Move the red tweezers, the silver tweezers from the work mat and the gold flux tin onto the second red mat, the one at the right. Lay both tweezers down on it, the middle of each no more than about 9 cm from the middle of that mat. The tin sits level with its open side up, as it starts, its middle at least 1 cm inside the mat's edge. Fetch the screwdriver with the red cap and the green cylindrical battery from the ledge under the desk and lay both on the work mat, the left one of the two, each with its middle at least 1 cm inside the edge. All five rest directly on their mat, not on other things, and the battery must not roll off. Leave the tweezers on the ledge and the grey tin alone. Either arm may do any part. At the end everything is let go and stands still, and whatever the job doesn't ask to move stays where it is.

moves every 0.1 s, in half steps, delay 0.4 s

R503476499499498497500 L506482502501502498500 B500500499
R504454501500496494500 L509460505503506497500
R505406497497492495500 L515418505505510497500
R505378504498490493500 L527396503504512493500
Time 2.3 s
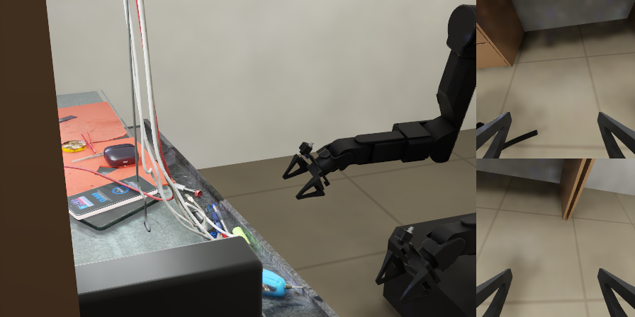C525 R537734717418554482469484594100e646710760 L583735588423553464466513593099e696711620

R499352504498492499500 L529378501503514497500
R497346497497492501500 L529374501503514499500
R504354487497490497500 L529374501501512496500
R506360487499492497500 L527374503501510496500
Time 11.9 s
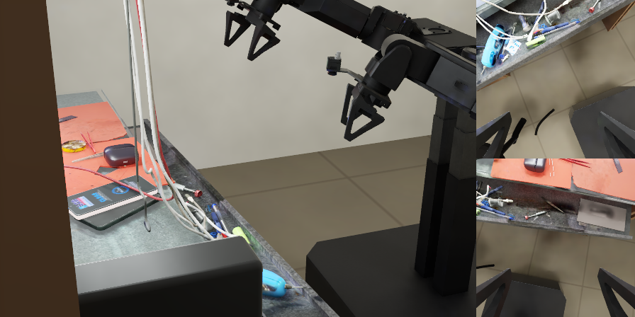C525 R498615652450583478449492585100e522576734 L550633576450587497508508599099e634606532

B520501500
B520501500
B520501500
B520501500
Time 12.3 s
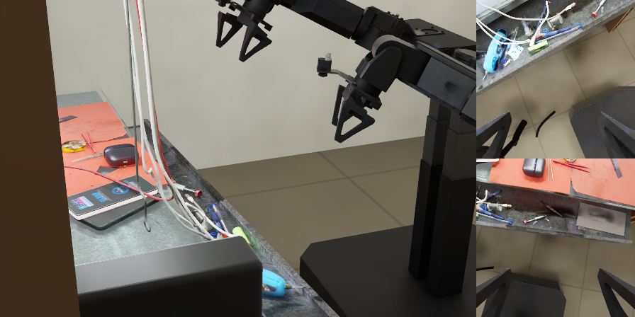C525 R494615650450583478449492585100e517576732 L545633574450587497508508599099e630606530

B520501500
B520501500
B520501500
B520502500
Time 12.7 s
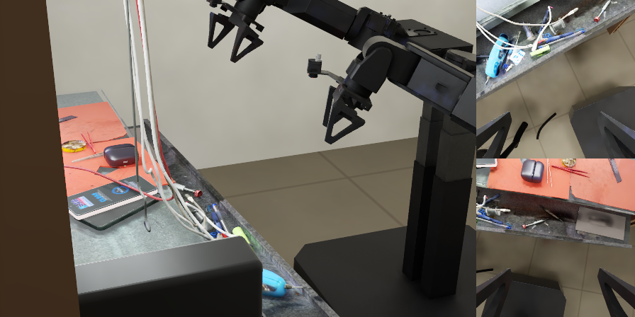C525 R489615649450583478449492585100e512576731 L541633572450587497508508599099e625606528

B520502500
B520502500
B521501500
B521501500
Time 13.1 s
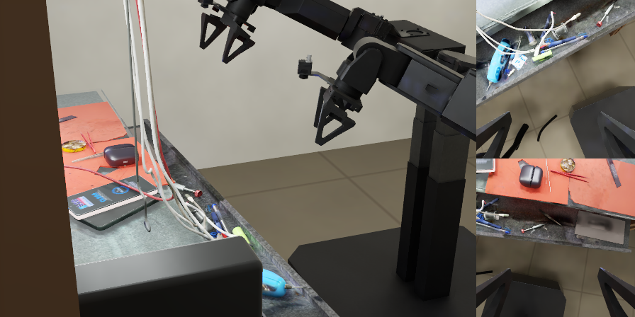C525 R484615647450583478449492585100e507576729 L536633571450587497508508599099e620606527

B521501500
B521501500
B520501500
B520501500
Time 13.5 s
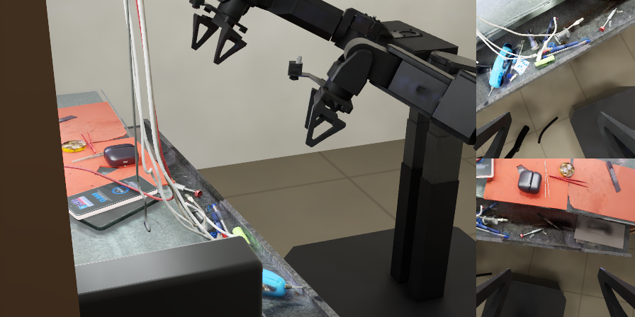C525 R479615645450583478449492585100e502576727 L531633569450587497508508599099e615606525

B520501500
B520501500
B520501500
B520501500
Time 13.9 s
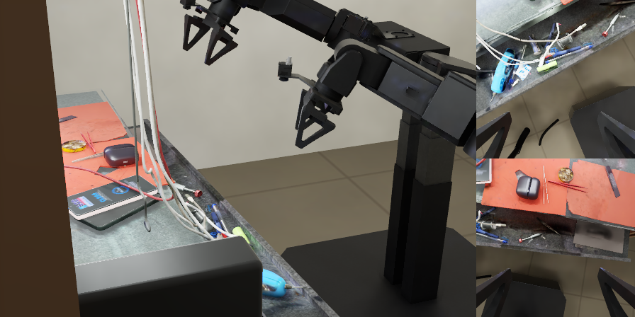C525 R475615644450583478449492585100e498576726 L527633567450587497508508599099e611606523

B520502500
B520502500
B520502500
B521501500
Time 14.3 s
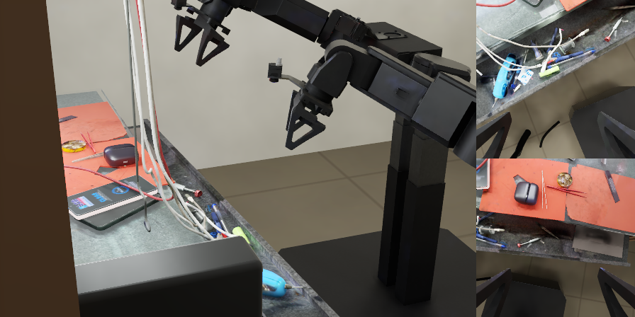C525 R470615642450583478449492585100e494576724 L522633566450587497508508599099e606606522

B521501500
B521501500
B520501500
B520501500
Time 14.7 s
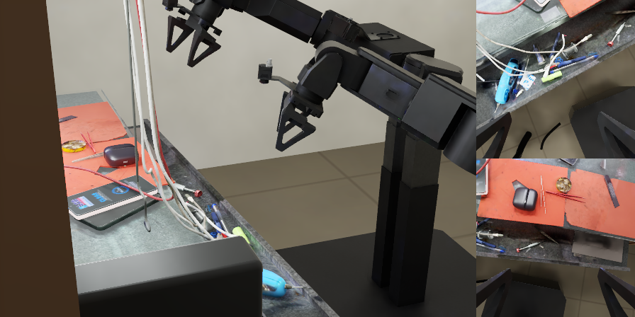C525 R465615640450583478449492585100e488576722 L517633564450587497508508599099e601606520

B520501500
B520501500
B520501500
B520501500
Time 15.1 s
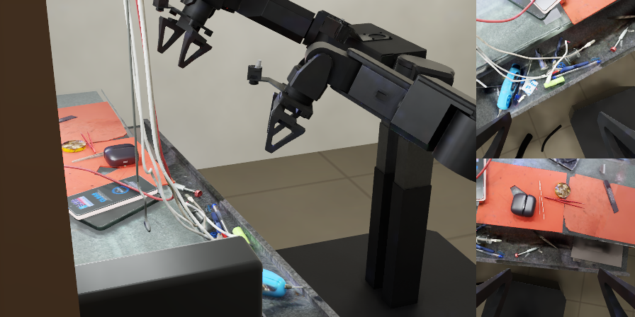C525 R460615638450583478449492585100e484576720 L512633562450587497508508599099e596606518

B520501500
B520502500
B521502500
B521502500
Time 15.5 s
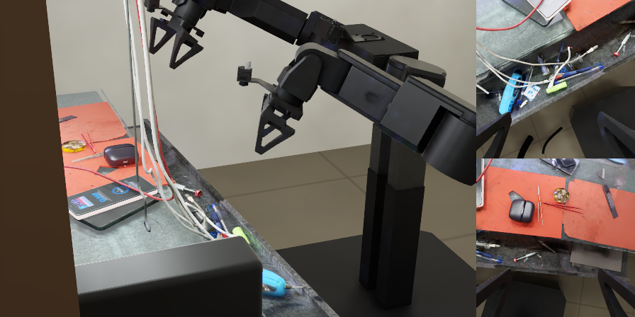C525 R456615637450583478449492585100e479576719 L507633561450587497508508599099e592606517

B521501500
B521501500
B520501500
B520501500
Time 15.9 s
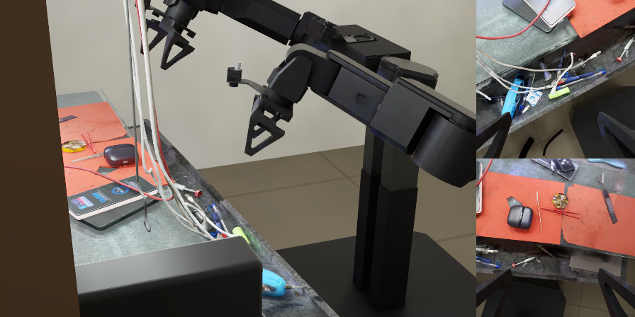C525 R452615635450583478449492585100e475576717 L503633559450587497508508599099e588606515

B520501500
B515501500
B510501500
B506501500
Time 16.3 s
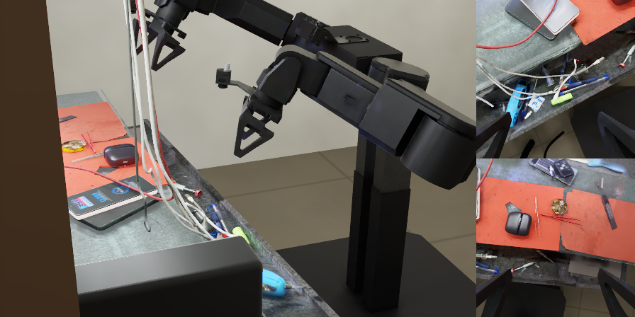C525 R446615633450583478449492585100e470576715 L498633557450587497508508599099e582606513

hold
hold
hold
hold
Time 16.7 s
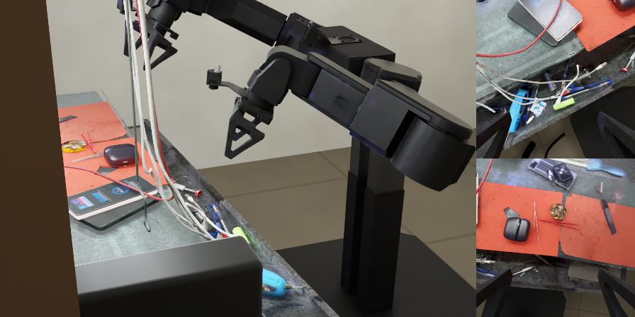C525 R443615632450583478449492585100e466576714 L495633556450587497508508599099e579606512

R492510491503500497495 L501512503501496498500
R487520483504500493495 L503524503504492495500
R473536468506500487482 L508544507505490491500
R463548458508500484485e490504453 L511558512503490491500
R462554462508502482493e493500451 L511558516501492490500e482488503
R457540465509504486484 L513556517504492489500e480486502
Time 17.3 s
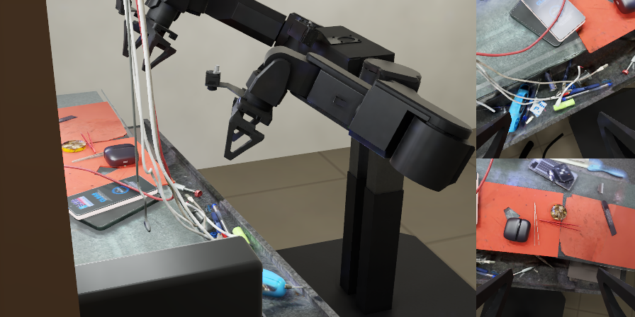C525 R442615631450584478448491585096e466576713 L495633555450587497504506600099e579606512

R456542460506504483484 L515550513504490489500
R457554458506504481492 L510550514505492491500
R458558461508502482485e490514440 L513560517506492489500
R456552460508502482484e498508436 L514560515506490489500
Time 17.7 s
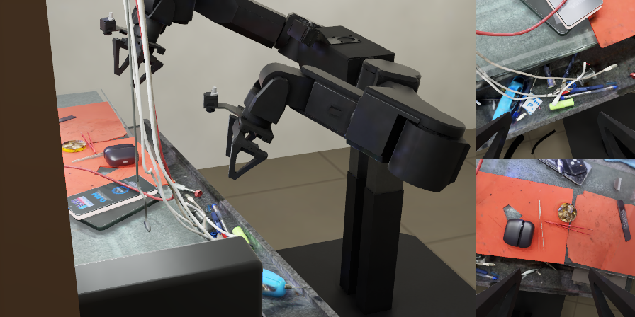C525 R436623622459589482444491583070e464577703 L496644555456590494492502600099e575606512

R453542463509504486492 L515556518504492489500
R456546462505506485487 L514556515504490487500
R460554468505504485487 L513552517506492489500
R465550473506504487493e499520445 L512546515505494491500
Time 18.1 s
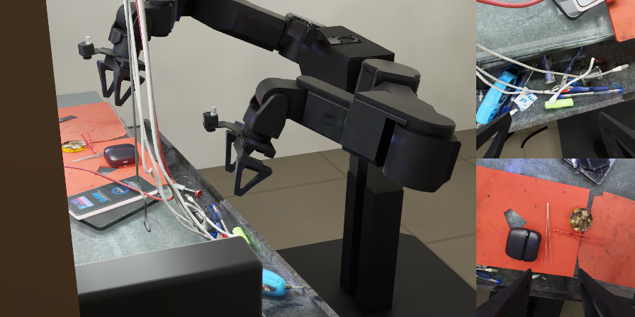C525 R430633613471595487442493581044e462580692 L497653556460591493481499598099e571607512

R470536482503504491500e505508453 L510536514504496493500
R473528491503504497500 L508532513504496493495
R480526497 L508528513504496495494
R484528497 L504522512503498497500
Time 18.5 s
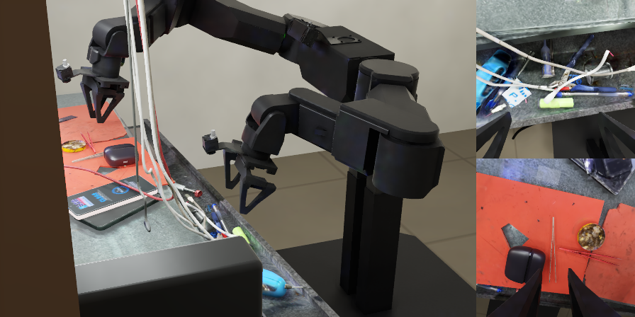C525 R424642606481598491441496580029e461583682 L498663557466594493472497596099e566610512

R492530497 L504518512503500497500
R492526497501502496500 L505516510503498497500
R492522499 L503514509
R490522499e501506485 L503514511503498499500
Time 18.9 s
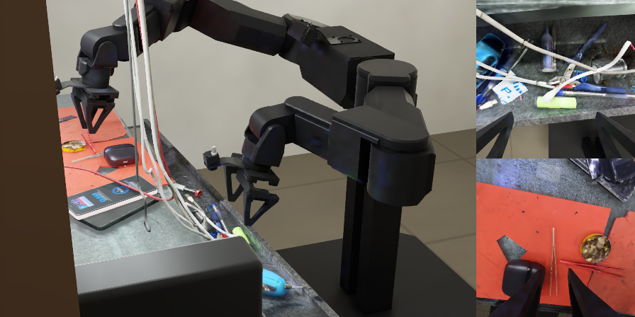C525 R420645604482598492442496581029e462585676 L499668557470595493467497594094e563612511

R492524499e503506486 L503516509503498497500
R494514500 L503510511e493500502
R496506499 L500504506
R497506501 L497498503
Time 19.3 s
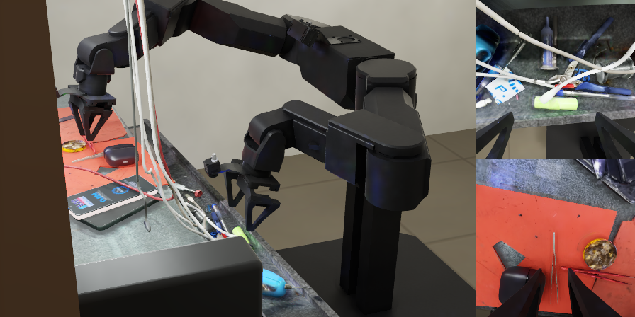C525 R419649603483598492442497581029e461587675 L500672558472596493464496593094e562614511

R500506500 L499498504
R500506500 L499498504
R500506500 L499498504
R500506500
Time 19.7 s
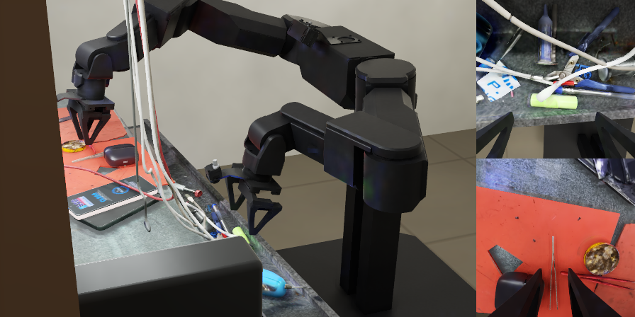C525 R418650603483598492442496581029e462587674 L501673559474596495464495593094e561615512

R500506500
hold
hold
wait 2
R500514500 L501516498500498500500
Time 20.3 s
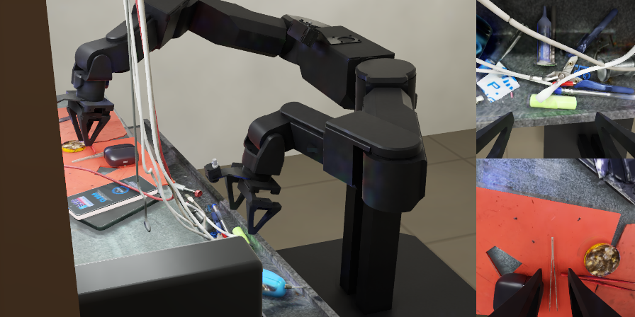C525 R418650603483598493442496582029e461588673 L501673559474596495464495593094e561615512

R503526499 L503528499
R504526499 L506528500
R504522501 L504524501
R502516501 L501522498502498501500
R504518501 L504526499
R506516502 L503516499
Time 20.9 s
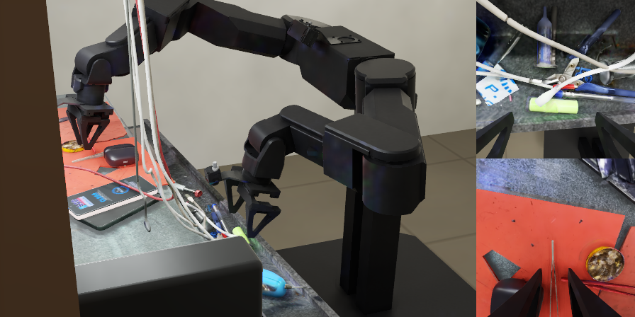C525 R418654603483598492443497582029e461589673 L501676559473596494464495593094e560617511

R506514502 L499512496
R504512501 L499514496
R502514501 L499516496
R504516501 L497516495
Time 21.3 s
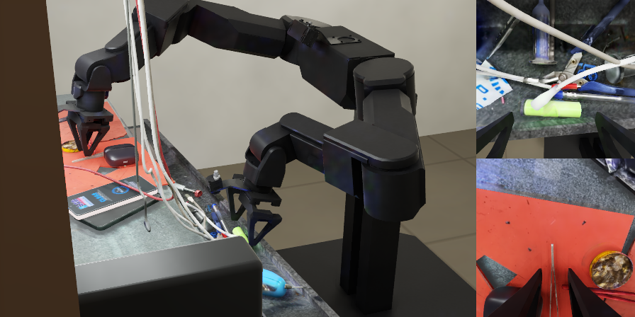C525 R418657603483598492443497582029e460591673 L501680559473596495465495593094e560619511

R504512501 L497510495
R504506501 L499506496
L497502497
R504502501 L499502497
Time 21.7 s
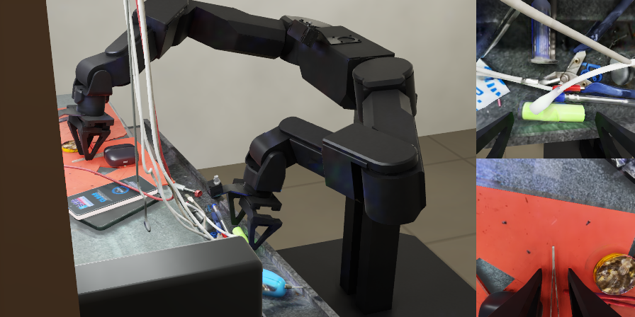C525 R418659603483598492443497582029e460592673 L501683559473596495464495593094e560620511

R504502501
R504502501
R504502501
R504502501
R504502501
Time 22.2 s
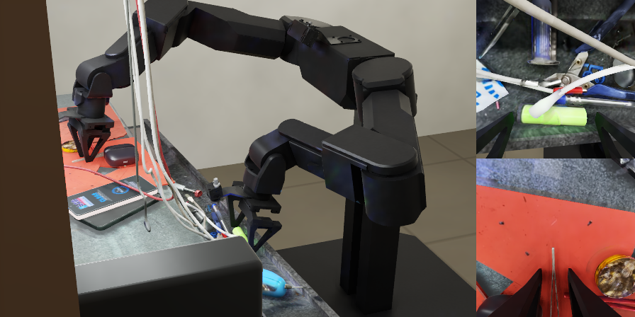C525 R418660603483598492443497582029e460593673 L501683559473596495464495593094e560621511

R504502501
R504502501501496498471 L501500498500498500460
R504502501501496498471 L501500498500500500460
R496502505502502501485 L500500500500500500460
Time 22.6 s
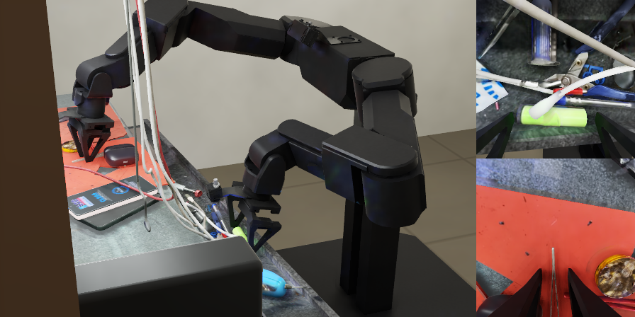C525 R418660603483598492443497582029e460593673 L501683559473596495464495593094e560621511

R497502503 L501500498500500500460
R497502503 L500500500500500500460
R497502503 L500500500500500500460
R497484503 L509484505
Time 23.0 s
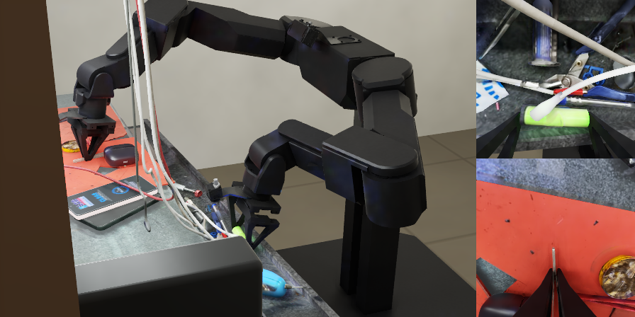C525 R419660602484598492442497581005e460593673 L501683559473596495464495593075e560621511

R497468503 L521468507
R495438503 L518432508499510502490
R496414499 L515406511499522504490
R493424496496500505496 L501406511496528505490
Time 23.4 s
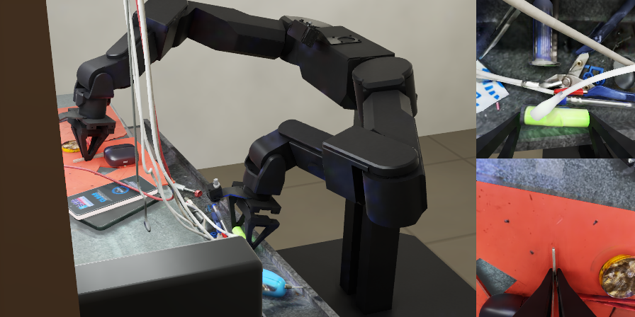C525 R419660602484598492442497581005e460592672 L501683559473596495463495593075e561620511

R492456493494500504496 L492426510497526503490
R500484494 L487440506497522503490
R502492494 L492460499499512504490
R502492494 L489468496499508502490
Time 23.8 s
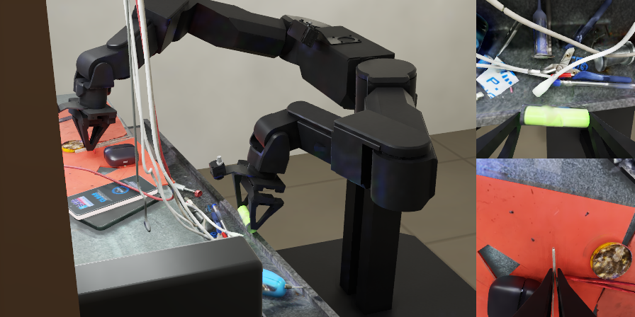C525 R419650603483598494442495581005e461588673 L503668561474596499474494596075e565612511

R502492494 L491468503500510500490
R499492496 L484466503499508504490
R499494496 L486470504499508504490
R499494497 L488474504499508504490e500472506
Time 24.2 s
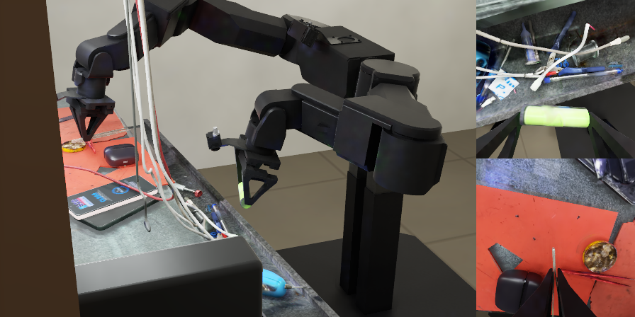C525 R419649603483598494442495581005e462586673 L502660563474596502488495599075e568607512

R501496498 L490476505499506504490e502468507
L493482502497506501490
L492486504500508500490
L494484504
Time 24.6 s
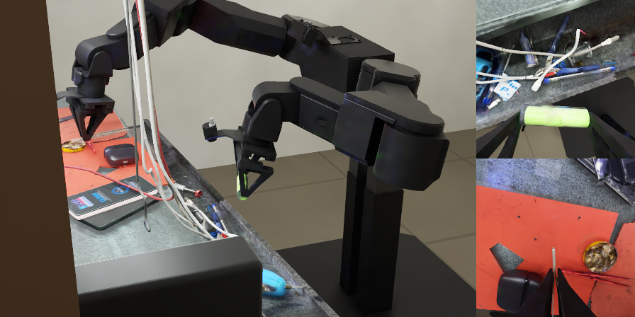C525 R419648603483598493442496581005e462586673 L501655563473596503493494600075e568605512

L495484503500504500490
L494490504e498480506
L496494501e499482504
hold
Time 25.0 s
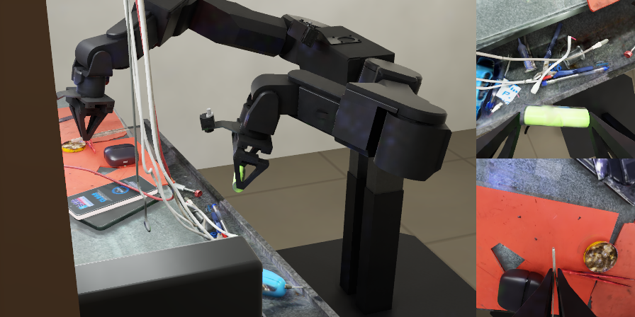C525 R419648603483598493442496581005e462586673 L499652564472596505497494600075e569601513

hold
hold
R492500510500496500496 L482494509498506499490
R485502520500494500496 L465488516498512499490
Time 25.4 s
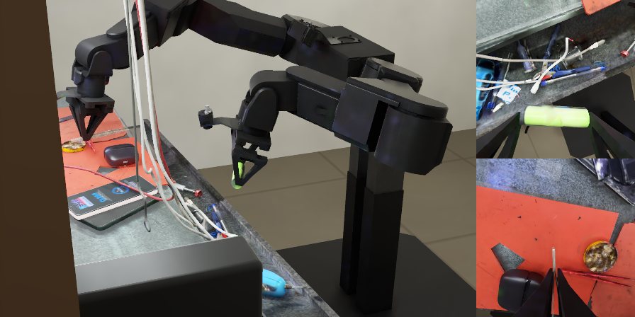C525 R419648603483598493442496581005e462586673 L499651564473596505499494600075e568599513

R468502540500492500496 L446482522499518502490
R453502558501490503496 L435478523499520502490
R445504568501492503496 L431478523500518500490e442470521
R462508551 L451482515502510501490e463472517
R462512551504496501496 L452484511500510500490
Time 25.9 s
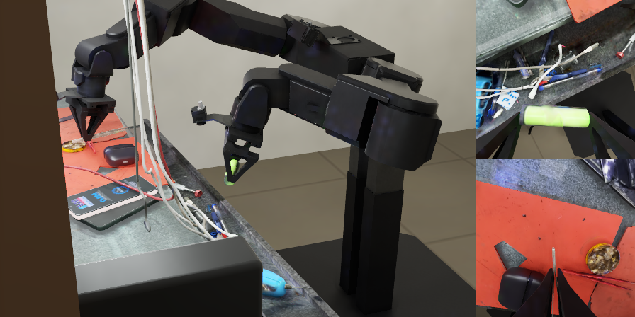C525 R418648603485598491435497576005e461586675 L493649568473596507508495600075e563597515

R459516554506488502496 L444486517500518500490
R449516570504492501496 L430486525500520500490
R457514559504498501496 L451490515500510500490
R457512559504496501496e499498523 L449500514501510498490
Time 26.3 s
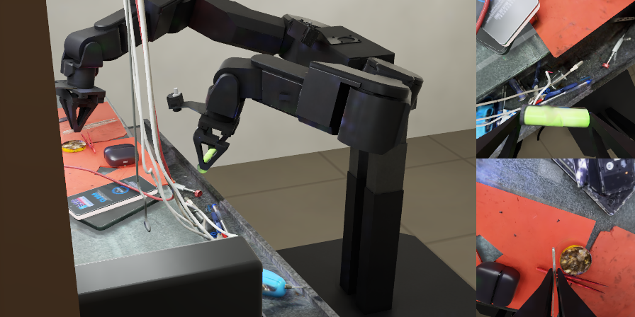C525 R412647611485598489429497571005e460587683 L482645572474596510521495598075e552593518

R458514556504488501496e497500520 L442502523501518498490e449484527
R449510570505492504496 L426502526500520500490e437482536
R455504559503500503496 L449502513499510497490
R457508559504498501496 L446502509500508500490
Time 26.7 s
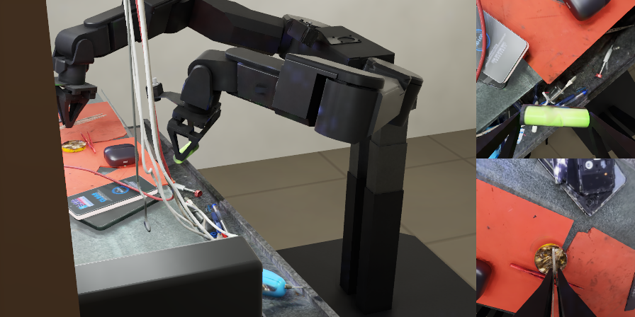C525 R405648619486598488423497563005e458588688 L472643577476596514534495594075e543590522

R458516556504488501496 L441512520500518500490
R450524570504492501496 L430518527501518498490
R460522558 L451516513501508498490
R473538542504504501496 L470534501502504501490
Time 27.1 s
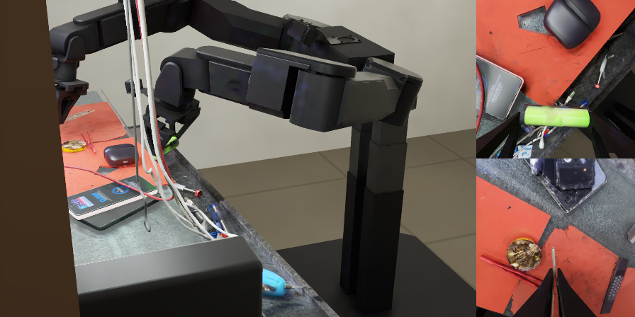C525 R400648626486598487419496558005e458589691 L461643581477596516545496589075e534589527

R487558525504498501496 L484558499502506501490e481518506
R494558523 L492558499e483514507
R496550526505502497496 L501546498
R493534521 L499538502
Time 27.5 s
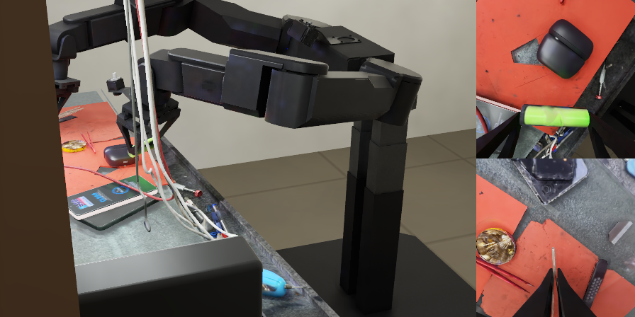C525 R393650634486598486415495552005e457592693 L451645586479596518555496583075e525590532

R496524520 L502528501
R498520520 L506520500
R496516520506500500514 L504506501500502500514
R496514520506502500514 L504504501500502500514
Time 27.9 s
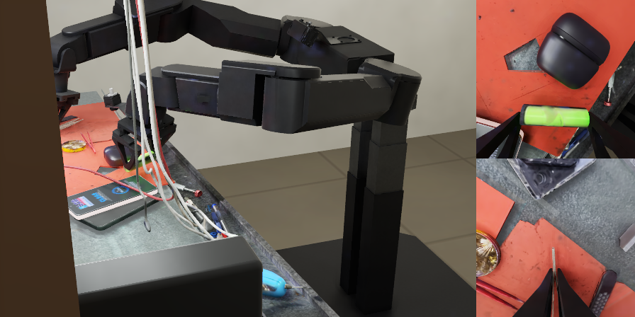C525 R392657634487598485414496551005e456595693 L449654586479596519556496583075e522592533

R496514518504502499512 L504504501500502500513
R499514516 L502504501
R498512514 L503504499
R499506510 L503504499
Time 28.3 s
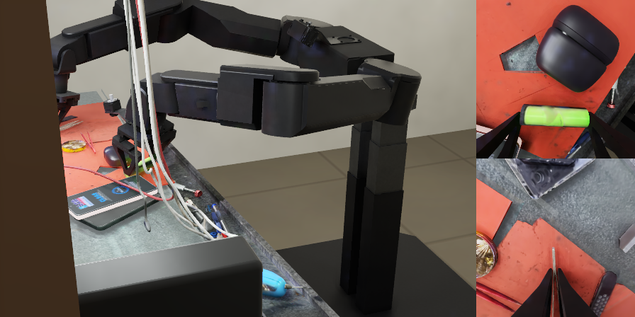C525 R392658635486598485414496551012e455596693 L449656586480596519556495583080e522593533

R499502504
R499484502 L501468504
R499466502 L503434509
R506452489499504502509 L512432533497500503484
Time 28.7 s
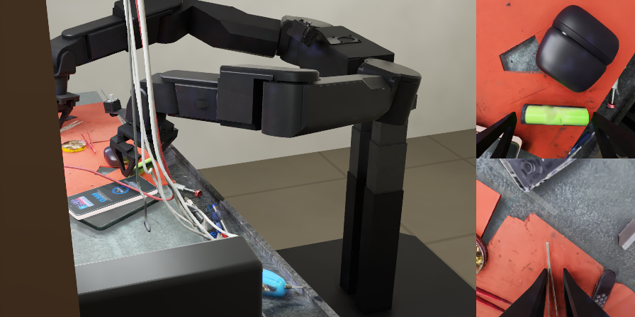C525 R392659637486598487414495551018e455596694 L449656586479596519557495582087e522593533

R511446478497508503509 L518442561495502509484
R519436468495506503505 L538468584494510504492
R528454459496508501514 L543482586494512504485
R531474456497510501514 L541484581496510505485
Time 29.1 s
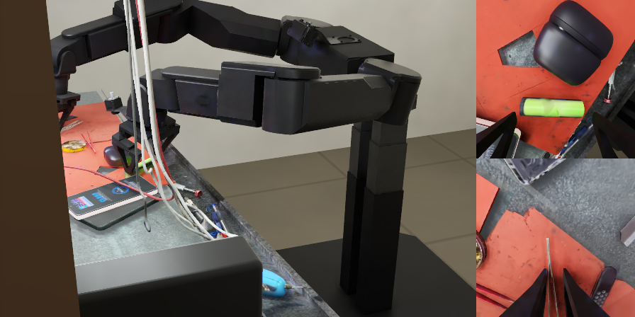C525 R392659638487599490415495552020e456595694 L450652586481597518555495583083e522591533

R541484446498508499508 L541488581496508505492
R535484452 L529488558497508503500
R532484454498502499514 L531490559497510503485
R529484457497510501514 L530492563496504505485
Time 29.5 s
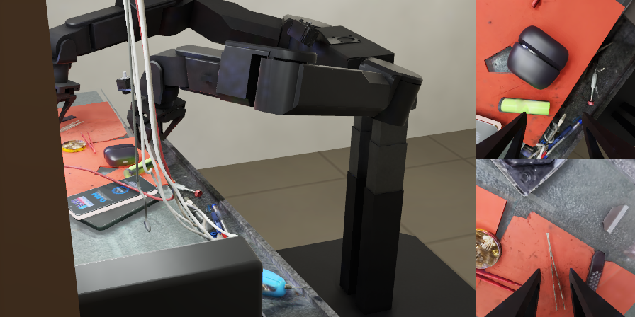C525 R394652636485598491423494563039e457591694 L456648599478597514556501583054e520586538

R538482449497508501508 L541494579494508504492
R534484454 L532490561495510503500
R531484456497504501514 L521516539497508503494
R531484456497512501514 L510542528499502504494
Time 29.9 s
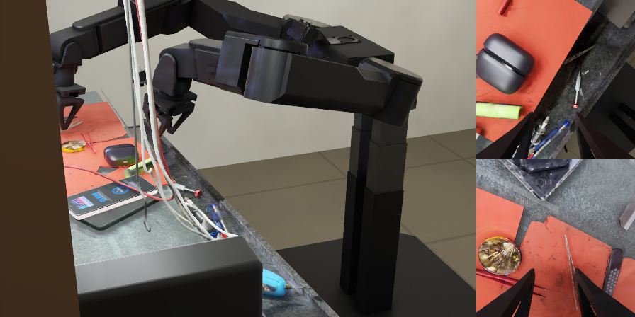C525 R397652632485599493427494568049e458590692 L459648608477597511556504583042e517583543

R541482446498508499508 L518560533496506501500
R538486449498504499508 L518578523495506496500
R528490459497502501507 L510574508497504497500e468552506
R523492470496502501500 L501566496e475552498
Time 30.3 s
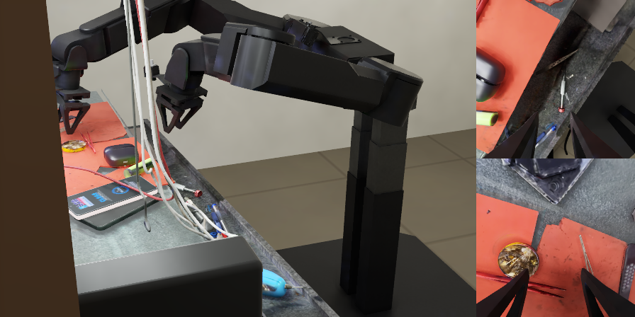C525 R401652627484598494434494575063e458588689 L463650618473596510558508581034e512582549

R522492471 L506556500
R520490473 L501538498
R516488476 L498530499
R513488479 L500528500
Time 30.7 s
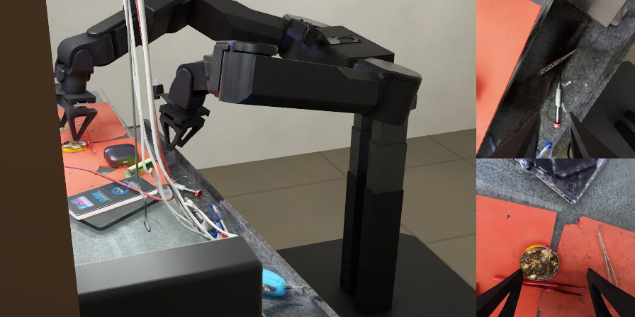C525 R406653622483598496440493580073e459587685 L464665622473596509560509580032e505589552

R513488479 L500524500498500499500
R513488479 L499518502
R513488479 L499516502
R509488486 L498516499
